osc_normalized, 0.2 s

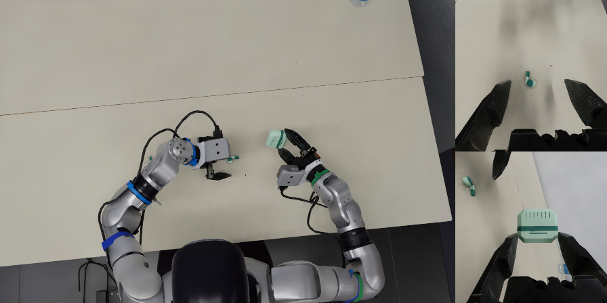R 311 -188 109, 81 50 -31, 47 -25 85, 52. L 290 -45 49, -6 -71 -70, -100 4 4, 72. Camera 91 -23 1089, 21 -3 -98, -11 -99 0

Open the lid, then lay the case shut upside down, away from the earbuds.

[0.030, -0.043, -0.056, 0.075, 0.183, -0.116, 0.27, -0.001, 0.000, 0.005, 0.000, 0.004, -0.004, -0.77]
